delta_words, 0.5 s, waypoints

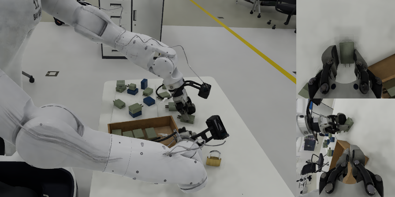R 133 540 589, 18 39 90, 44 79 -43, 0. L 165 589 755, 41 90 -14, -32 0 -95, 42. Camera 612, 0 55 83, 100 0 0

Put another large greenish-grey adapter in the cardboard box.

R left 5 down 8 near 2 tipnear 1 tipleft 1 L left 1 down 2 near 1 tipaway 0 close 23
